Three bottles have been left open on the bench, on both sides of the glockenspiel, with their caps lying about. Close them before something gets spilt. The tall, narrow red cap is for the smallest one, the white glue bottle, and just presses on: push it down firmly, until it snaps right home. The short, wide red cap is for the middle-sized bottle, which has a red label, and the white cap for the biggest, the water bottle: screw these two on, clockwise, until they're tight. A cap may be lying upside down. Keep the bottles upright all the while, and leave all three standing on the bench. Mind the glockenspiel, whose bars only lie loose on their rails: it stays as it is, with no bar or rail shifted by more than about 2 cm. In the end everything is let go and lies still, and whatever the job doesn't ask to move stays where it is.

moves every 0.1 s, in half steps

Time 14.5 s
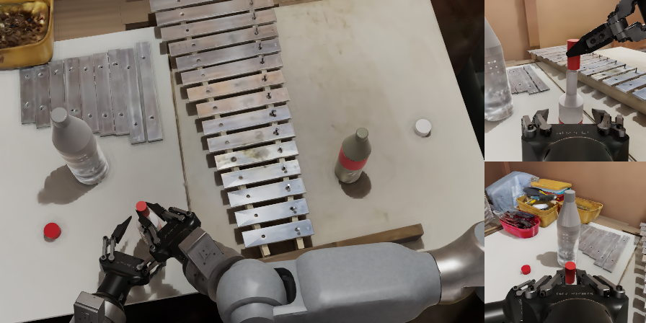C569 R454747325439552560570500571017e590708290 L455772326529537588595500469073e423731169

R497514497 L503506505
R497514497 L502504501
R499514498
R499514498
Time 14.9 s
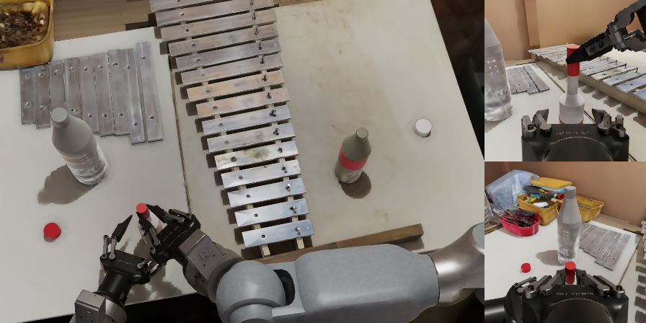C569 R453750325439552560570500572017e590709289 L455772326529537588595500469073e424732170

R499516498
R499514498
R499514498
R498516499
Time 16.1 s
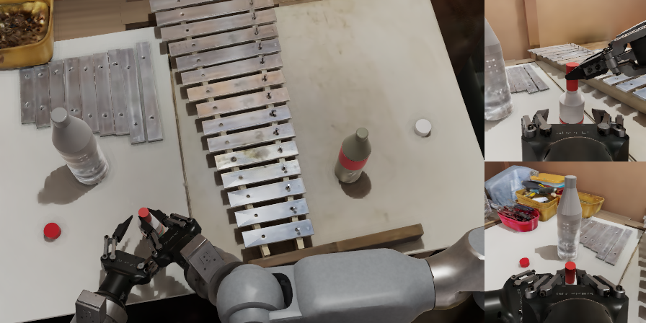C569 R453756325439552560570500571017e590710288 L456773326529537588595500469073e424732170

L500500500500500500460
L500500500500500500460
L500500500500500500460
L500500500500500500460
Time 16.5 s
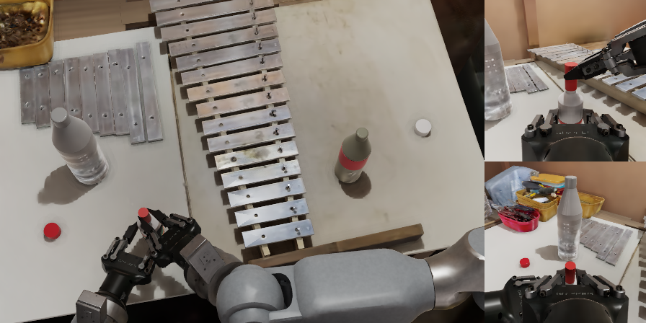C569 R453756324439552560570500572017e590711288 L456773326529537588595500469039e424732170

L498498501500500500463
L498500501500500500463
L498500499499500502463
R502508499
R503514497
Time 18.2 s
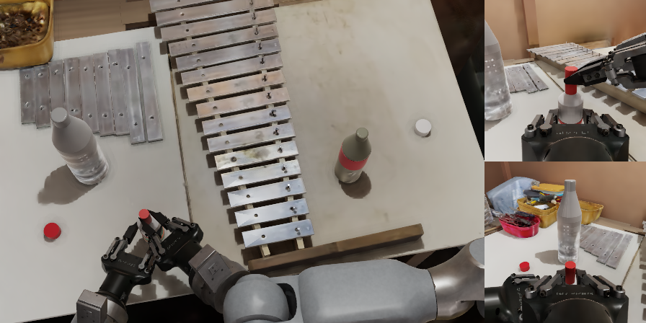C569 R453757324436545563570501571017e591714285 L456773326529538588595500468038e424732170

R525578474491500489490
R500500500500500500490
hold
R503512497
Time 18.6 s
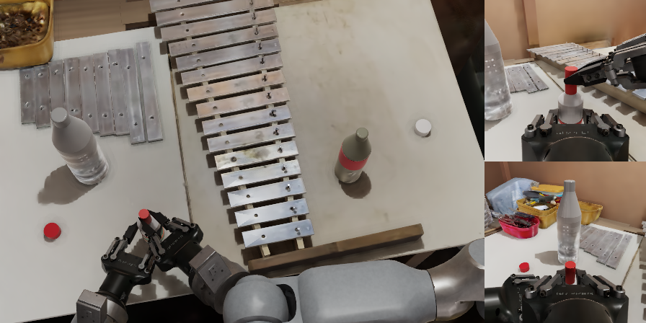C569 R453757324436544563571501571017e591714285 L456773326529538588595500468038e424732170

R503512497
R505512497
R505512497499500498524 L500500500500500500535
R503512497498500499524 L500500500500500500535
R503510497500500500520 L502500501500500500531
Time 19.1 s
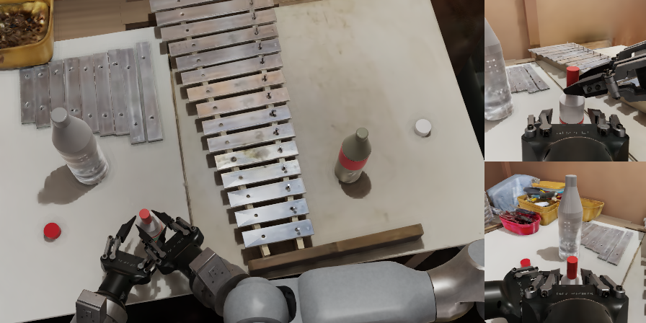C569 R453759323436545562570501571037e591714285 L455773326529537588595500469065e424732170

R503498505502502501506 L502500499500500500512
R503498505
hold
hold
hold
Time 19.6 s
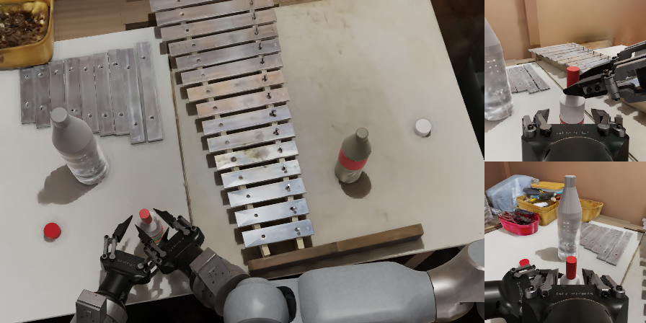C569 R454759324437545563571501571040e592714285 L455773326529537588595501469072e423731169

R520478489500502500540 L494494484500508500500
R541460481500502500540 L486486469500514500500
R548450473499502502537 L475482463500514500500
R557468492500506500518 L474486469500510500487
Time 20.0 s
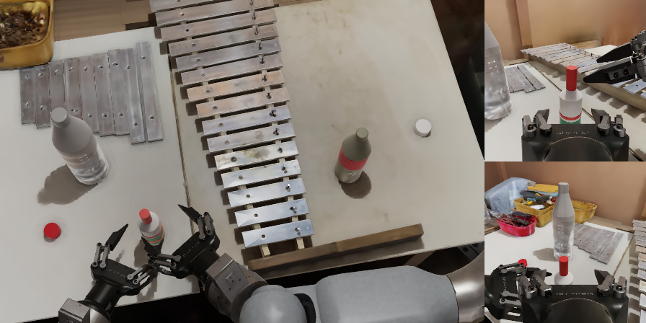C569 R462753321438545564572501569084e599712283 L453771320536538585592500461070e418727166

R563488506498508499507 L468490476499508502487
R573500516498512499500e555500471 L465492477499510502490
R548498508500508500500e537506474 L475496486499506502500
R546502507498506499500 L468506495
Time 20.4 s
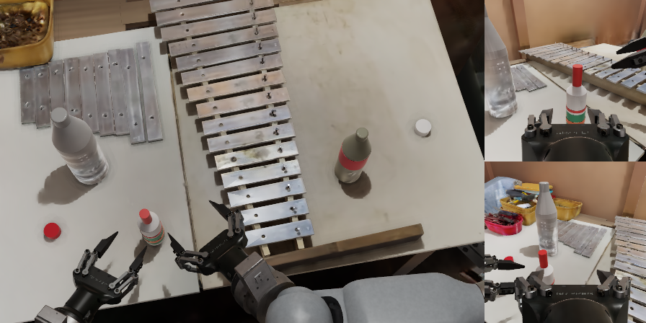C569 R473753323443546568576500565088e607712280 L448769317540538583590501456059e413722164

R558502515500510500500 L462508495496500501500
R571506521500512500500 L449510495495500503500
R545504509498508499500 L467506498
R547502512498508499500 L469510499498500501500
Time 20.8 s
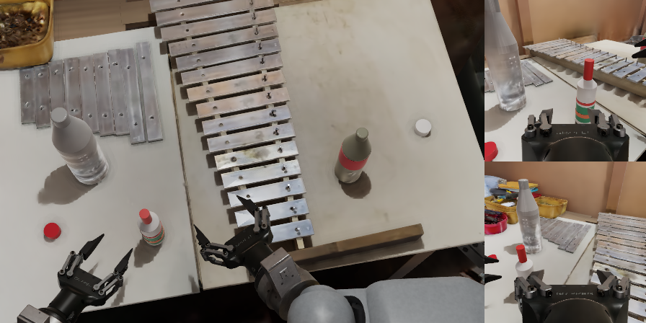C569 R485754326448547571581500559088e614710276 L441770316540541582590500456059e410720165

R556502515500510500500e538498470 L463510499498500501500
R571508519498512499500e547496462 L449510502497500503500
R545506509498508499500 L466506502
R547502512500510500500 L463506504498498501500
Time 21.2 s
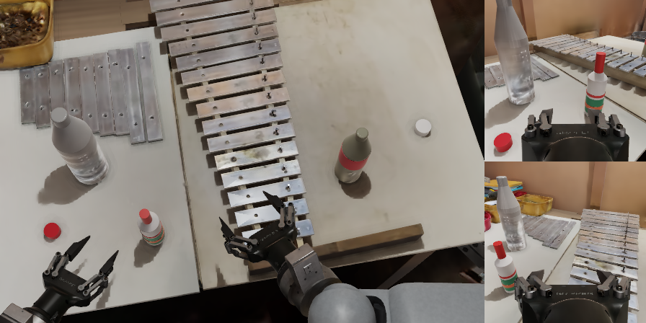C569 R497755329453548575585500553088e622708270 L434772315541543581589500455059e407718166

R559502513500512500500 L460508501498498501500
R573506520498512499500 L451508504497498503500
R547502512498508499500 L468506503
R547502512500508500500 L466506502498500501500
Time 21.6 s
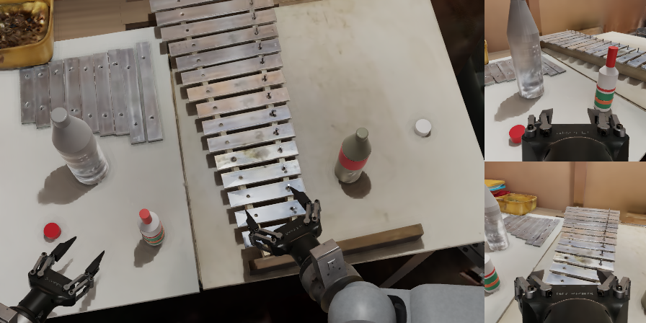C569 R508756333459548577589500547088e629705266 L428774315540545580589500455059e405717167

R556504515500510500500 L460508501
R573508520499514498500e536486465 L449508503497500503500
R547502512498508499500e523494473 L466506502
R547504510500508500500 L466506502
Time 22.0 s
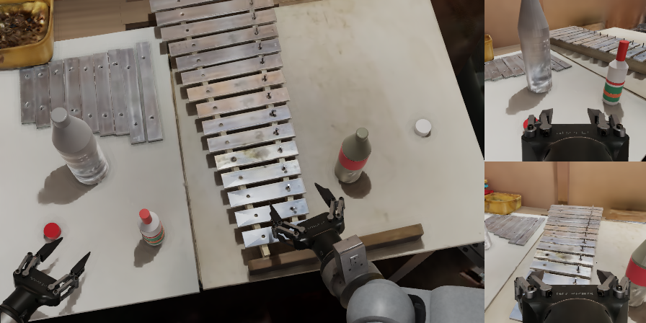C569 R520757336465549580592500540088e634702261 L421775315540547579589500455059e403715169

R558504515500510500500 L460508501498498501500
R571506519498512499500 L449510502495498503500
R546502514500508500500 L466504502
R547502512500506500500 L464506502
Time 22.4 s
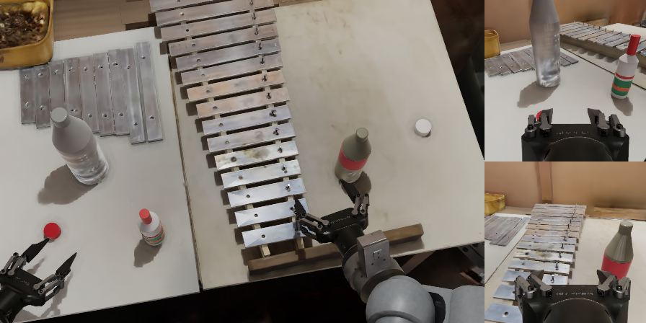C569 R531758339470549582594500534088e639698257 L414777315539549578589500455059e400714171

R558506515498508499500 L460508501498500501500
R571506521499510498500 L451508502497498503500
R546502514500506500500e518490476 L465504504
R541502510500506500500e513494477 L472506502498500501500
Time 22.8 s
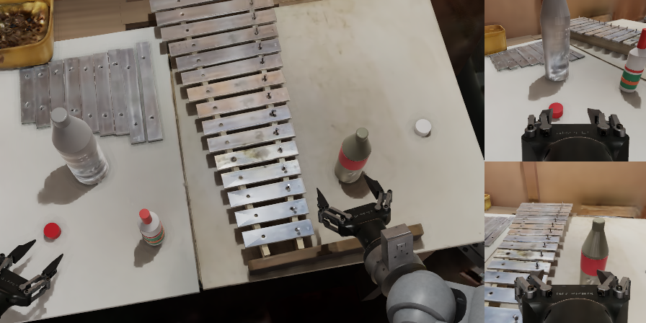C569 R542759342475550583596500529088e643694253 L407778315538551577589500455059e399713173

R537504509500506500500 L474504503
R536504511501506498500 L475504501
R529502509 L482506499
R523502507500504500500 L483504501498498501500
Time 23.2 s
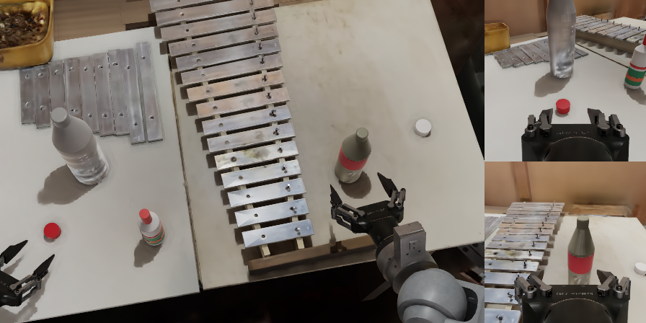C569 R548759343478550584597499526088e645692250 L403779315538552576589500455059e398713174

R519502506 L487502502
R516502503 L489500501
R515500505 L489502501
R515500505498502499500 L487502500
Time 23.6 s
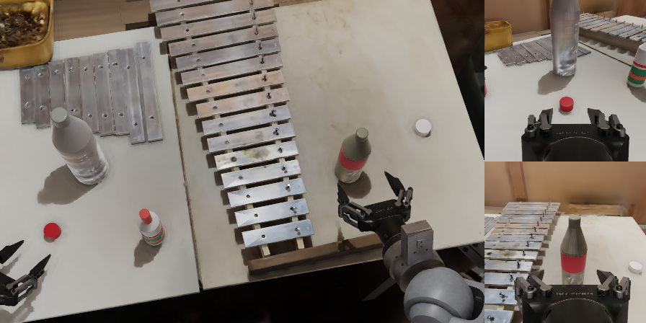C569 R551760344479550584597499525088e646690249 L401780315538553576590500456059e397712174

R515500505 L489500503
R509498505 L491500502
R505498504 L496500501
hold
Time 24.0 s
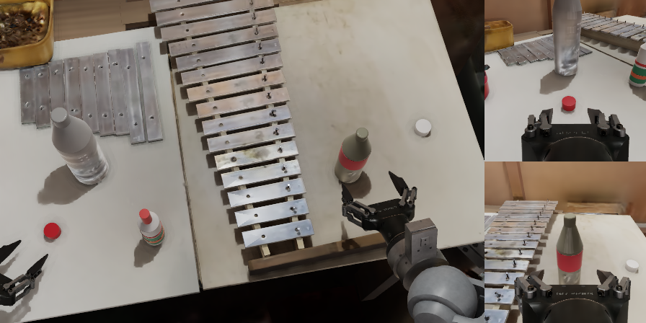C569 R553760344480551584597499524088e647689249 L400780315538553576590500456059e397712175

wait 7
L509512519
L517522534
L517524534
L513522525
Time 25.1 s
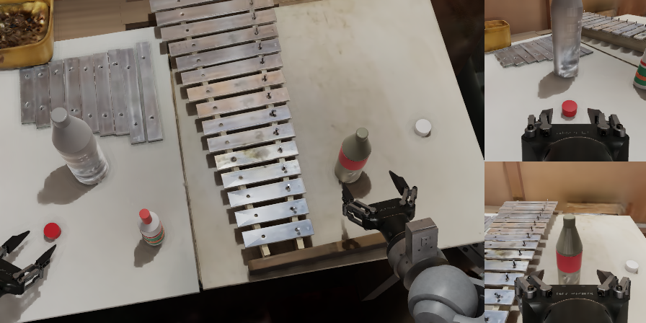C569 R553760345479551584597499524088e647689249 L403783321538552576589500455059e398715180

L506514514
L507512512
L506514514
L507512512
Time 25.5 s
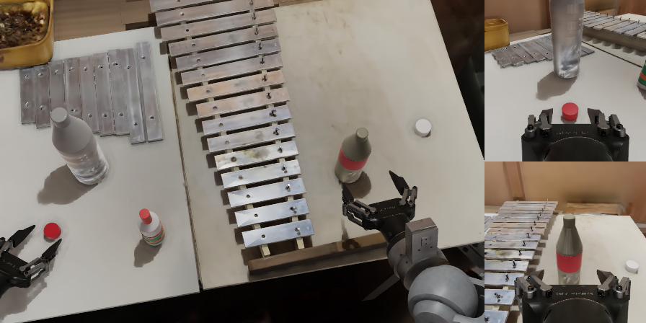C569 R553760345479551584597499524088e647689249 L404785324538552576589500455059e398718183

L505512510
L505512510
L505512510
L503510509
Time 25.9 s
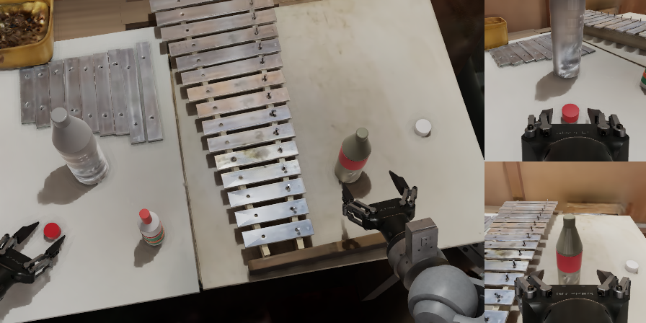C569 R553760345479551584597499524088e647689249 L405787326538552576590500455059e399719185

L503506505498500499460
L502504501498500499460
L500504500500500500460
L500504500500500500472
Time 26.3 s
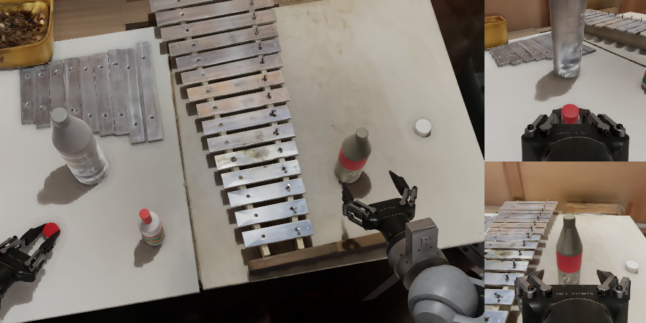C569 R553760345479551584597499524088e647689249 L405787327538553576589500455029e399719186

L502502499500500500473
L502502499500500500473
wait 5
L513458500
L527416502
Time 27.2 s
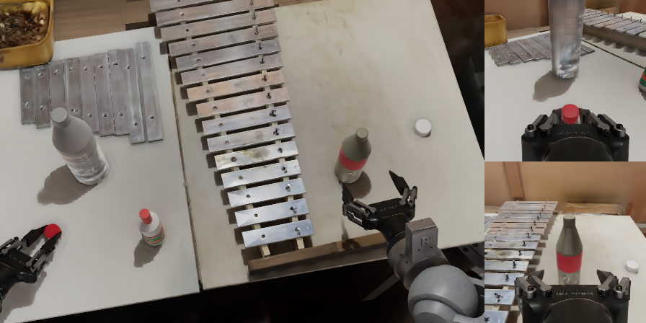C569 R553760345479551584597499524088e647689249 L407784326538553576590499456029e399718184

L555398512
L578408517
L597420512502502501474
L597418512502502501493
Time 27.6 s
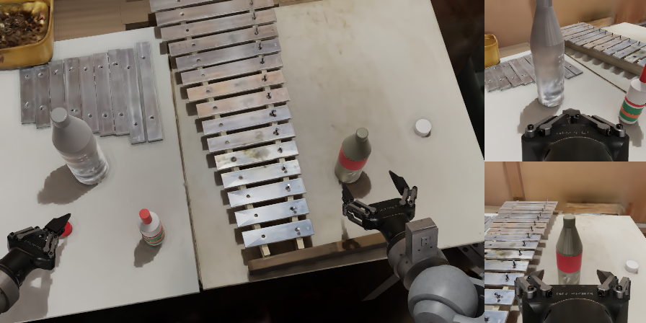C569 R553760345479551584597499524088e647689249 L421767329537554576590500457000e398717181

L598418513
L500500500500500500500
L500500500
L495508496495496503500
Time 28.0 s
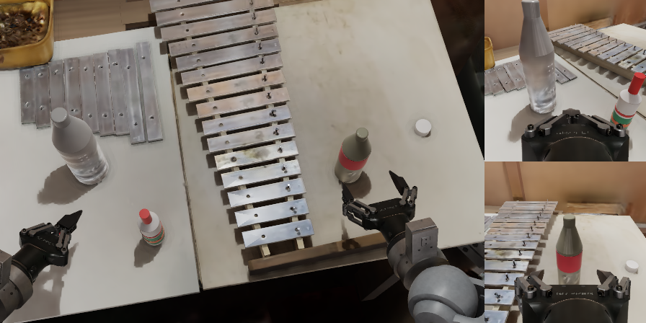C569 R553760345479551584597499524088e647689249 L426764329536555575590500457000e399718181

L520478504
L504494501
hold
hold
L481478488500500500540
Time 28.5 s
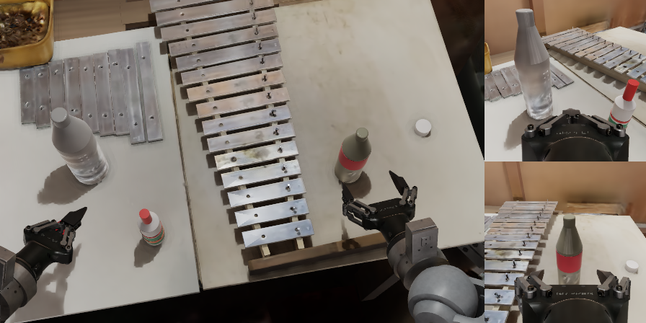C569 R553760345479551584597499524088e647689249 L428762329537554576590500456004e399717181

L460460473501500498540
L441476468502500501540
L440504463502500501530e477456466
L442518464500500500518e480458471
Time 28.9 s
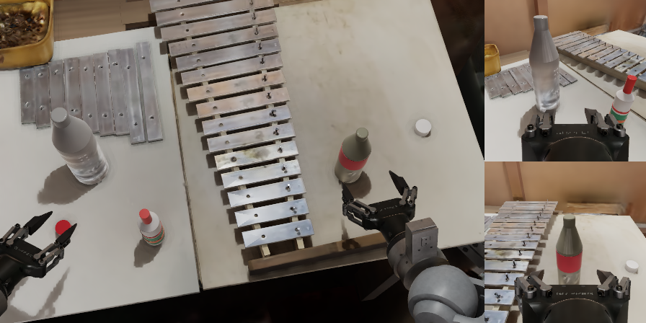C569 R553760345479551584597499524088e647689249 L418758322538553576590500456053e395711175

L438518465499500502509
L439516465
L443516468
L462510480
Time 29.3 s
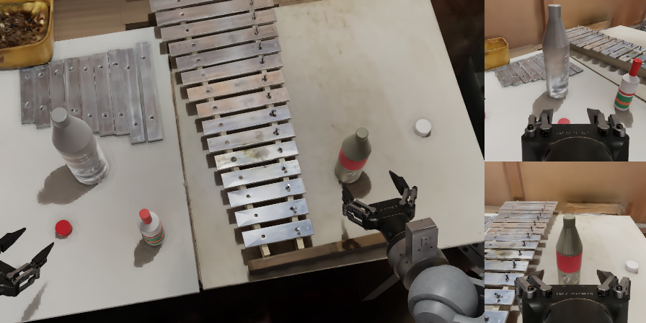C569 R553760345479551584597499524088e647689249 L408762316538553576590500456058e394706170

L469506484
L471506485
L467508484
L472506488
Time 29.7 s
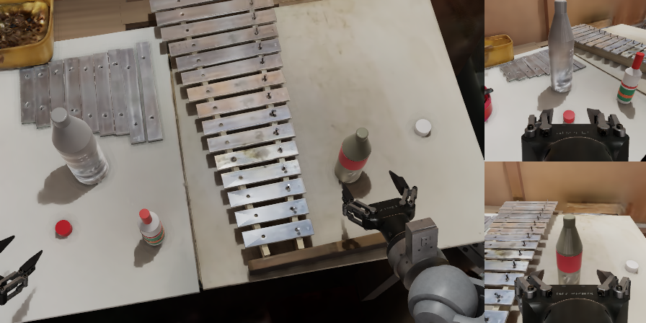C569 R553760345479551584597499524088e647689249 L403763313538553576590500456058e394705169

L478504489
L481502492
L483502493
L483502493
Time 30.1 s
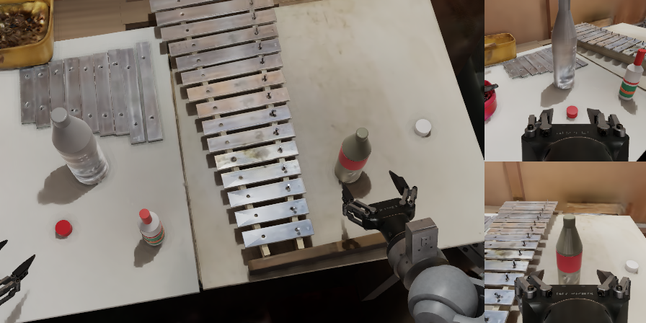C569 R553760345479551584597499524088e647689249 L400764311538553576590500456058e394704168

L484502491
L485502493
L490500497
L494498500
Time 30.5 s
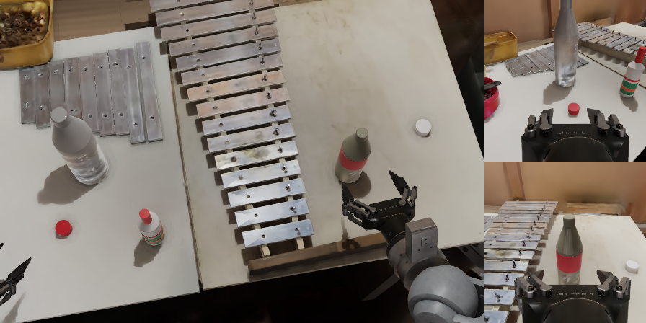C569 R553760345479551584597499524088e647689249 L398764310538553576590500456058e394704168

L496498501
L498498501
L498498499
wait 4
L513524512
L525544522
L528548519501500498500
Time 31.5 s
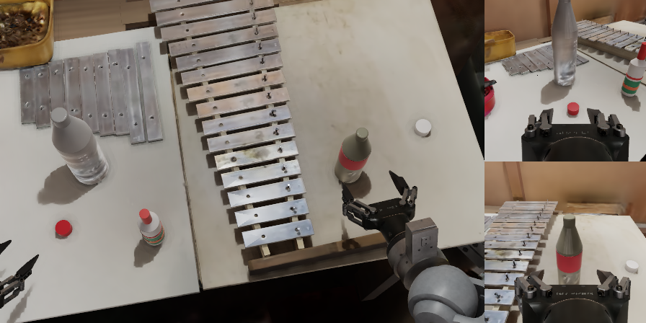C569 R553760345479551584597499524088e647689249 L401769312538553576590500456058e394706170

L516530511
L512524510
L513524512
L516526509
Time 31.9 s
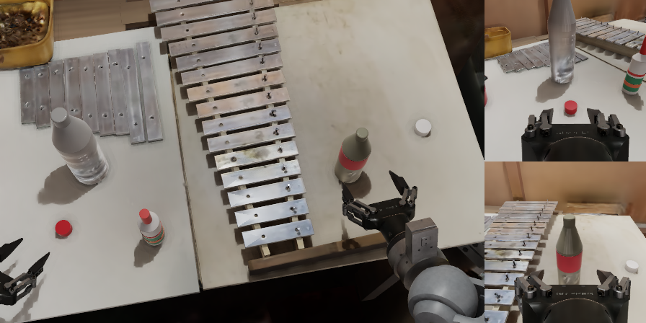C569 R553760345479551584597499524088e647689249 L404774315538553576590500456058e396709172

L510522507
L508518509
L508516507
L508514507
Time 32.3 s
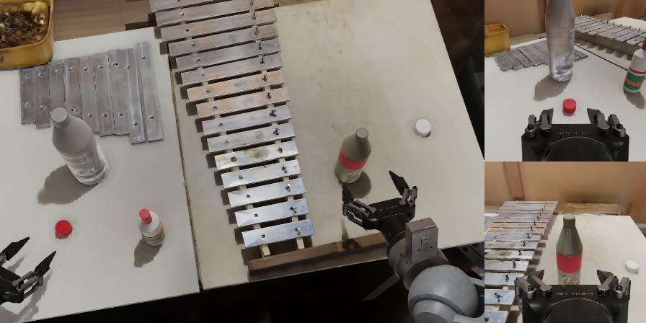C569 R553760345479551584597499524088e647689249 L405777316538553576590500456058e396711174

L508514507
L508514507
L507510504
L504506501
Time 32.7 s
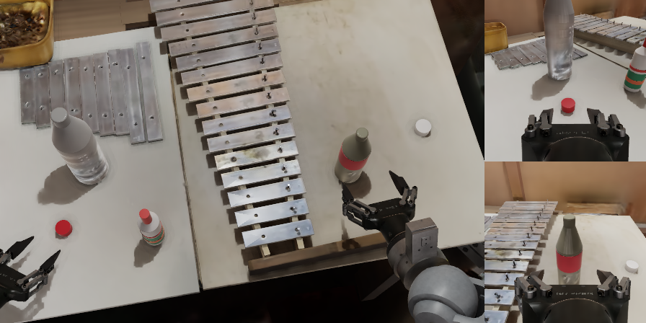C569 R553760345479551584597499524088e647689249 L406779317538553576590500456058e397712175

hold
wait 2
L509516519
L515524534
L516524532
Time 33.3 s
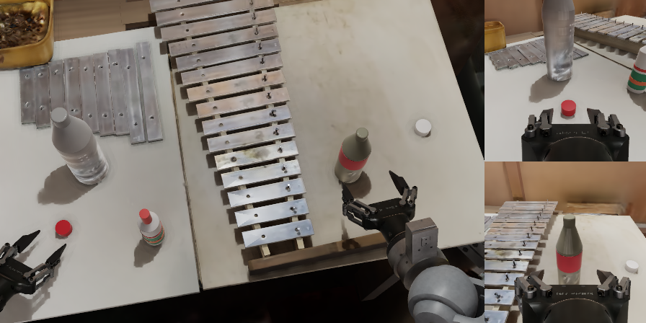C569 R553760345479551584597499524088e647689249 L408782321538552576590500456058e398715179

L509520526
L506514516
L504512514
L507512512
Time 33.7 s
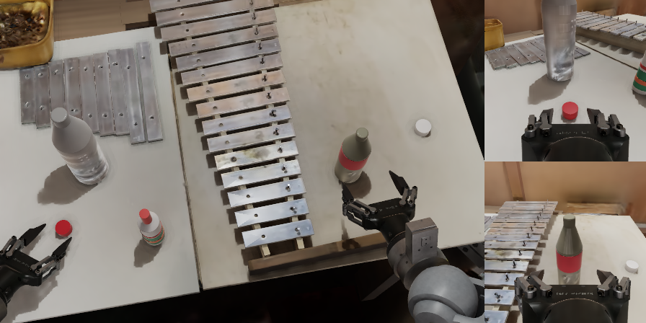C569 R553760345479551584597499524088e647689249 L410785325538552576590500456058e399718182

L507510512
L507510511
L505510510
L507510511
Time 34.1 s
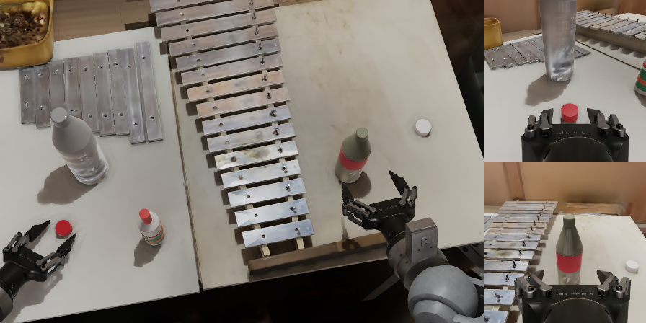C569 R553760345479551584597499524088e647689249 L411786327538552576590500456058e400719184

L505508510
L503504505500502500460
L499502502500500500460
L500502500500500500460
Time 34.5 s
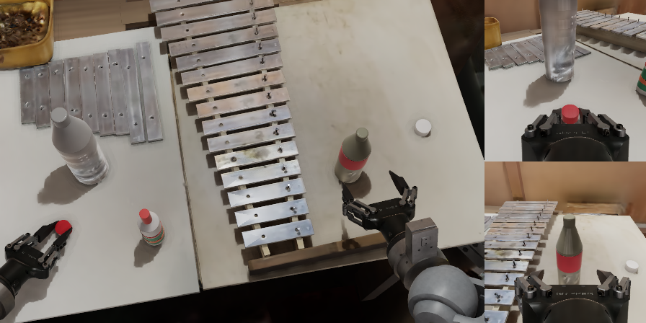C569 R553760345479551584597499524088e647689249 L411787328538552576590500455029e400720186

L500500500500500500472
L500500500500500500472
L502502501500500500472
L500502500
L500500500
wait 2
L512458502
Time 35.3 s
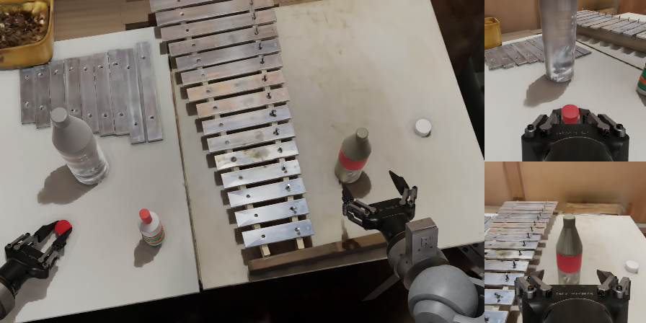C569 R553760345479551584597499524088e647689249 L411787328538552576590500455029e400720186

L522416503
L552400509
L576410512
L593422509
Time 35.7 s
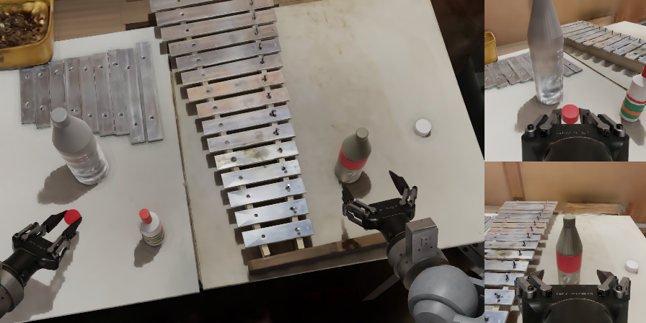C569 R553760345479551584597499524088e647689249 L422771329537553576590500456029e399718183

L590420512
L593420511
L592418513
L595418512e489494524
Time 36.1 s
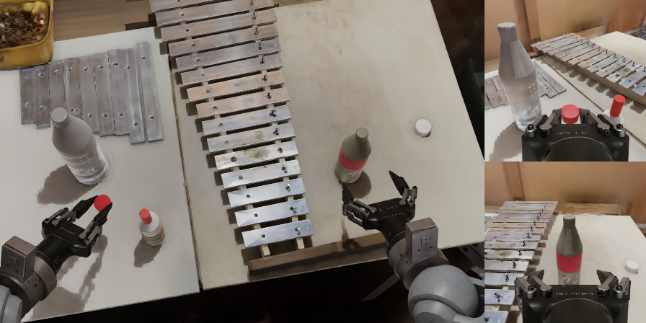C569 R553760345479551584597499524088e647689249 L439756332537553576590500457029e400719185

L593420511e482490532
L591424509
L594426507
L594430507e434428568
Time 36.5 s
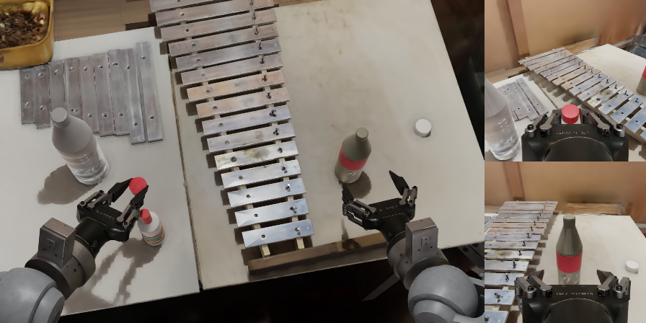C569 R553760345479551584597499524088e647689249 L454743334537552577590499457029e395716192

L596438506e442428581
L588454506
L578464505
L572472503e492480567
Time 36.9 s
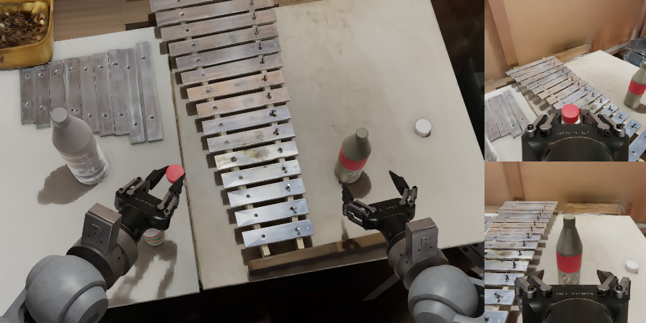C569 R553760345479551584597499524088e647689249 L473733336537553577590500456029e388707209

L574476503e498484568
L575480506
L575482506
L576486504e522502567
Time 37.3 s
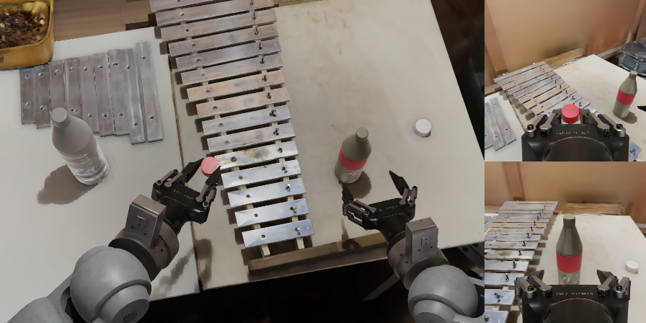C569 R553760345479551584597499524088e647689249 L487729338537552577590500456029e391707223

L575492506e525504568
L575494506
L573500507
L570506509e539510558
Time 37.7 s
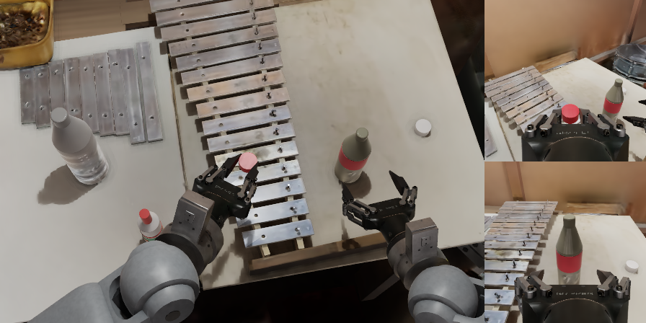C569 R553760345479551584597499524088e647689249 L503729339538552577590500456029e399710235

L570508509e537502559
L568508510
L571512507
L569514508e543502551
